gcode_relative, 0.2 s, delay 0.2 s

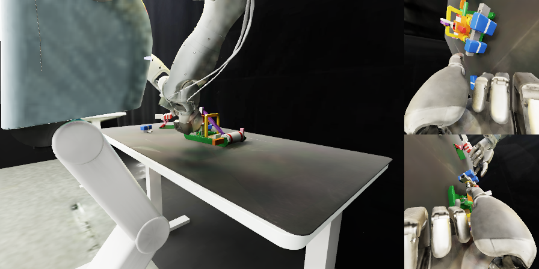R 363 7 86, 37 90 -22, -19 30 93, 31, tips -38 -76 202, -33 -111 201, -18 -75 101, 2 -78 93, 20 -85 82. L 500 172 83, -16 -85 -51, 37 43 -83, 75, tips -57 59 199, -58 146 199, -21 77 100, 0 79 94, 18 86 83. Camera -139 -683 200, 63 75 -19, 77 -64 0

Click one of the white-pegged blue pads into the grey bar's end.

T1 G91 G1 X0.0 Y0.0 Z0.0 A0.0 B0.0 C0.0 S32.3
T2 G91 G1 X8.2 Y-0.8 Z-0.3 A4.0 B-3.0 C-0.9 S77.3
